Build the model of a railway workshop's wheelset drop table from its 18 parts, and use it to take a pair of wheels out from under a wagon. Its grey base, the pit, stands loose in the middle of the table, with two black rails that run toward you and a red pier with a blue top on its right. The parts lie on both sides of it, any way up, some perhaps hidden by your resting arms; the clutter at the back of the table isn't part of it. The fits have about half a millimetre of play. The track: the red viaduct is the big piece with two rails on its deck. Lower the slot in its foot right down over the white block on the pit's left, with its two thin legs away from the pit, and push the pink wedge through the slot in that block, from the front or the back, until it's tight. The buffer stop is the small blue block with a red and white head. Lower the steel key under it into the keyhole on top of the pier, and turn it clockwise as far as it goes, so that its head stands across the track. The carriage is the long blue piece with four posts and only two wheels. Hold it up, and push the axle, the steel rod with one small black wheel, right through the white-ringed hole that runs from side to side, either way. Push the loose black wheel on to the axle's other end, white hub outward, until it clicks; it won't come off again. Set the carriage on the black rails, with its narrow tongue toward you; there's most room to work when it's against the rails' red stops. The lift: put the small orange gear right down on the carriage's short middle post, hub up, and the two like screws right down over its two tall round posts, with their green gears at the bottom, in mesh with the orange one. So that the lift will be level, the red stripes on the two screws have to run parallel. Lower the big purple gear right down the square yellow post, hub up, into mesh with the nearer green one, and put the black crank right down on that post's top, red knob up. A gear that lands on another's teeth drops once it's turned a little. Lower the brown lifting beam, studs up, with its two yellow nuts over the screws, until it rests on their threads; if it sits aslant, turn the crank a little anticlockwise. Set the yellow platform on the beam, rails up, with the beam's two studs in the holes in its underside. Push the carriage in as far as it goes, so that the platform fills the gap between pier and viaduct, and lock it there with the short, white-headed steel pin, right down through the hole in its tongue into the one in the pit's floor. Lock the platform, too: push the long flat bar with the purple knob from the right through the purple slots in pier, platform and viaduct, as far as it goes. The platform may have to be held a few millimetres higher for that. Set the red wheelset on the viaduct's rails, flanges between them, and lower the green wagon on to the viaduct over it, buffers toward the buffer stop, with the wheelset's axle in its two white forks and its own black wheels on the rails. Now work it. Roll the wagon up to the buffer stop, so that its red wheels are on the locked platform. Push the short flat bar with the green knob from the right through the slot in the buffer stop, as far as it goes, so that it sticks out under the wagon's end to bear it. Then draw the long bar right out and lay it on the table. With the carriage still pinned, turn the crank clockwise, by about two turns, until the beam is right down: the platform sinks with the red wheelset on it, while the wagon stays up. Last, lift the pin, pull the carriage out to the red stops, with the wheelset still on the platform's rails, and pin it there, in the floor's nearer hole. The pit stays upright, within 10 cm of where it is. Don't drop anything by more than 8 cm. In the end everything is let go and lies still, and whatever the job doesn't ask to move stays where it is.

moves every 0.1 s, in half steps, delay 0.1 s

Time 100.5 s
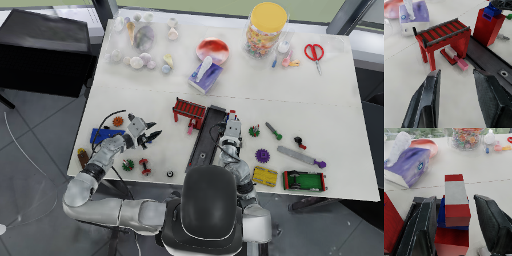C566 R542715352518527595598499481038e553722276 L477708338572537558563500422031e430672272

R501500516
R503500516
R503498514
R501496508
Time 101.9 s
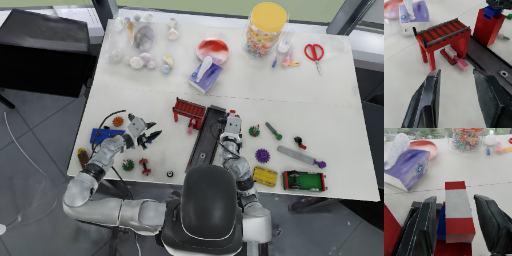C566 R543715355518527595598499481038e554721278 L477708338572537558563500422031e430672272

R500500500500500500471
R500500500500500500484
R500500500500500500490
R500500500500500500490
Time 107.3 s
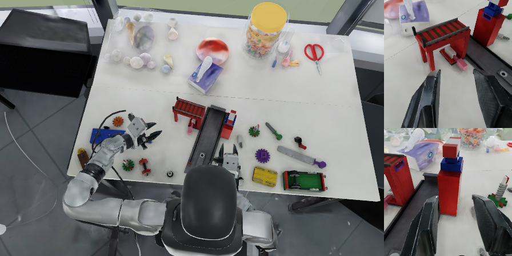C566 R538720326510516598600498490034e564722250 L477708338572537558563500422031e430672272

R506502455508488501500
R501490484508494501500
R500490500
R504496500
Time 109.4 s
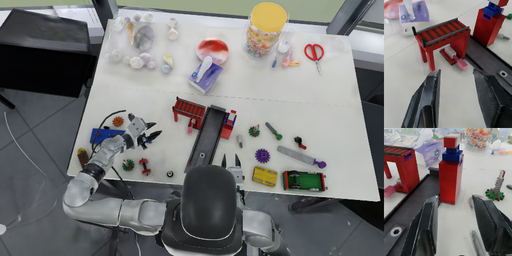C566 R541721318502515599600496498034e572714239 L477708338572537558563500422031e430672272

R531534447484492505500
R527528449489494507500
R525532447490496505500
R525536443490496503500
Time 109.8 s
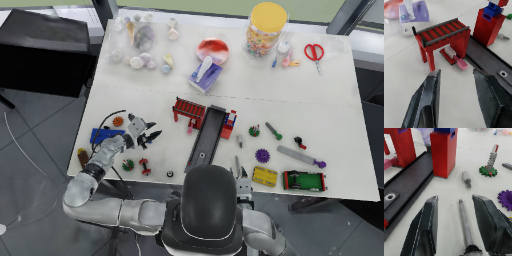C566 R546728308497525597600498504034e578703231 L477708338572537558563500422031e430672272

R523536444490496501500
R520530450494496501500
R516526454494498501500
R514526459
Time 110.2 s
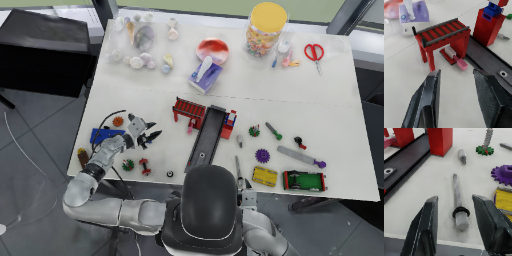C566 R550734298495531595600499506034e579695226 L477708338572537558563500422031e430672272

R511522465494498501500
R509520471
R508518473494498501500
R504516482
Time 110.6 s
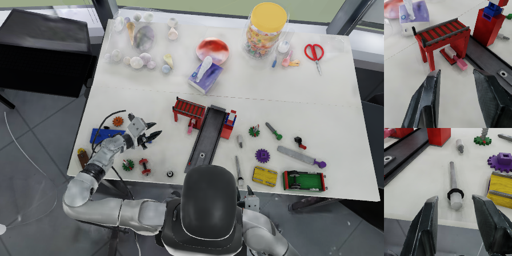C566 R552736293493532594600500507034e579692225 L477708338572537558563500422031e430672272

R503518488
R503520492
R503524494494500501500
R503526494494500501500
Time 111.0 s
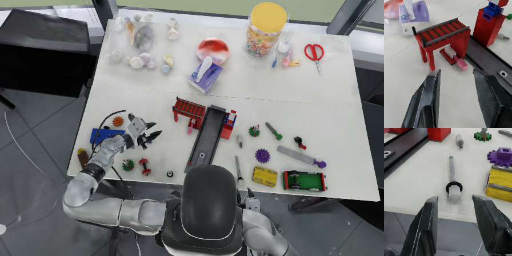C566 R552738292493533594600499508034e579693225 L477708338572537558563500422031e430672272

R505524493492500501500
R505518493494502501500
R503512494
R503510494
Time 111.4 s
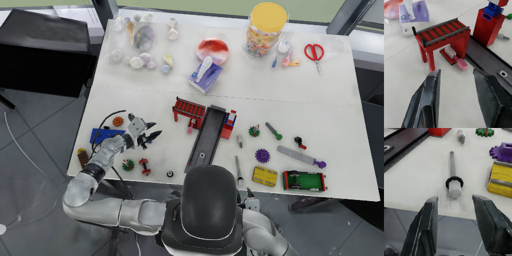C566 R552740292492534594600499509034e579693225 L477708338572537558563500422031e430672272

R503510494
R504510496
R502508496
R500504498
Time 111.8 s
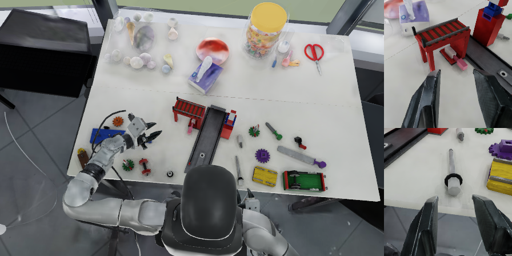C566 R552741291492535593600500508034e579694225 L477708338572537558563500422031e430672272

hold
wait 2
R501506512
R500512520
R500510518
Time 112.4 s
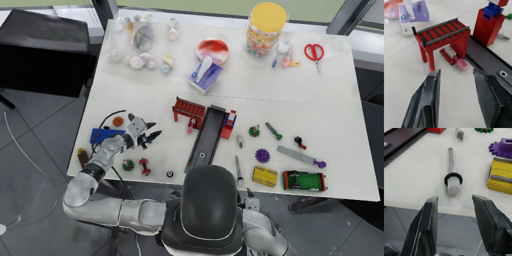C566 R552742292493535593600500508034e579694225 L477708338572537558563500422031e430672272

R499510514
R499508516
R498508518
R499508516
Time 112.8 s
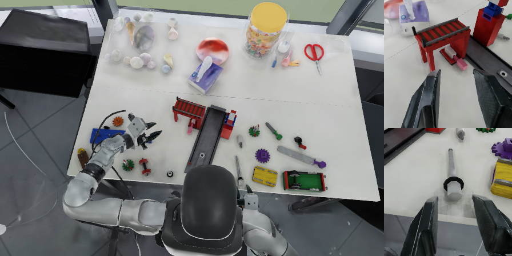C566 R552743296493535593600500508034e579697227 L477708338572537558563500422031e430672272

R499506512
R499504512
R499504514
R499502510
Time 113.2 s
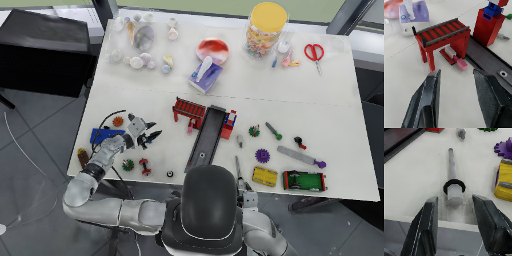C566 R552744298493536593600500508034e578699228 L477708338572537558563500422031e430672272

R501502506
hold
hold
hold
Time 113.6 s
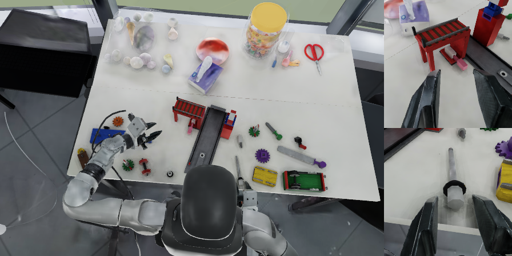C566 R552745299493536593600500508034e578700228 L477708338572537558563500422031e430672272

hold
hold
R500498502500500500473
R500498502500500500473
R500498500502500500486
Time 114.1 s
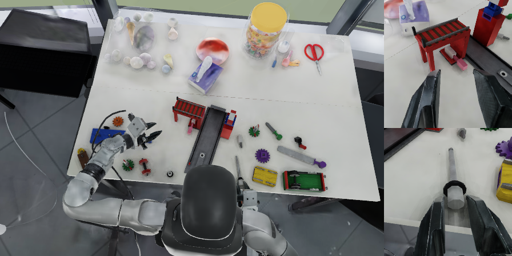C566 R552745299493536593600500508018e578700228 L477708338572537558563500422031e430672272

R500496502502500500493
R500480500502500500493
R500466500500500500493
R498450500
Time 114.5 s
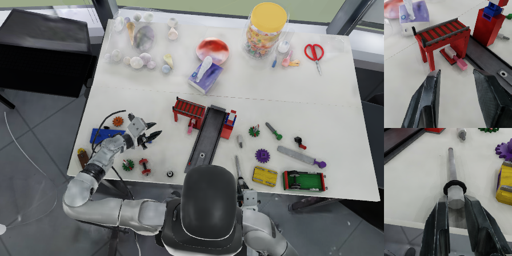C566 R552743299492536593600500509015e579699228 L477708338572537558563500422031e430672272

R498442502
R498460502
R498478502
R500494502
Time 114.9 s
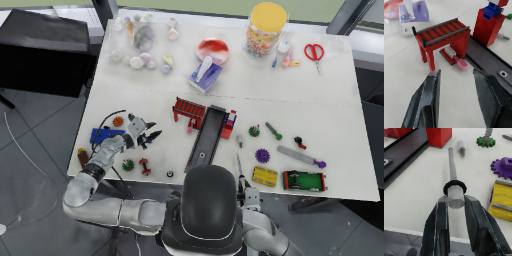C566 R552736299492536593600500509015e582693229 L477708338572537558563500422031e430672272

hold
hold
R502506500
R502512500
R502516500
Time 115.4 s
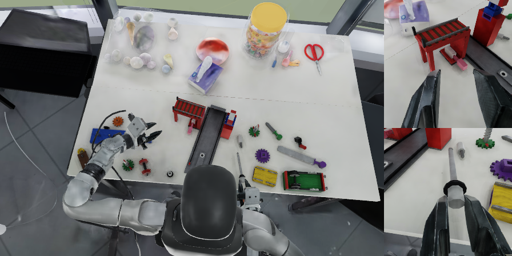C566 R552735299493536593600500508015e582693229 L477708338572537558563500422031e430672272

R498516498
R498518498
R498518500
R498518500
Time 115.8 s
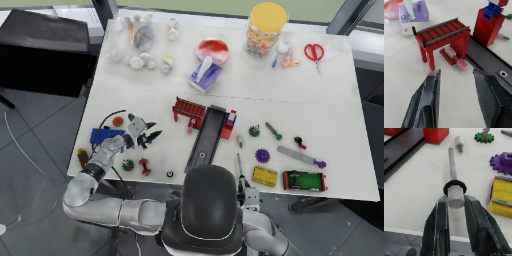C566 R552738299493536593600500507015e581695228 L477708338572537558563500422031e430672272

R498516500
R498516498502498498490
R498516498
R496516498
